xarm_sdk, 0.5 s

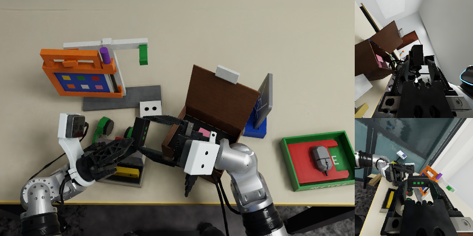R 300 44 191, 27 96 10, 82 -29 50, 50. L 290 66 177, 32 -85 42, -41 28 87, 44. Camera 78 -9 677, 46 -1 -89, -1 -100 0
right.set_servo_cartesian([299.6, 44.4, 190.8, 78.1, -59.6, 174.5])
right.set_gripper_position(516)
left.set_servo_cartesian([289.8, 65.7, 177.0, 64.1, -14.9, 27.8])
left.set_gripper_position(459)

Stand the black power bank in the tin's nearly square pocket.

right.set_servo_cartesian([300.2, 43.8, 191.2, 77.7, -59.6, 174.6])
right.set_gripper_position(80)
left.set_servo_cartesian([289.8, 64.5, 179.1, 63.7, -14.9, 28.0])
left.set_gripper_position(0)
